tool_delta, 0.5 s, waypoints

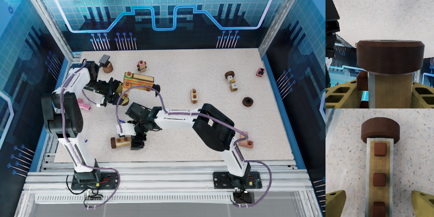R -165 891 347, -56 82 -11, -21 -1 98, 75. L -180 775 507, 84 55 -3, -6 16 99, 42. Camera 933, -2 87 49, 100 2 0

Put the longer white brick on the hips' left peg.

R504501529501502502501 L500500500500500500487
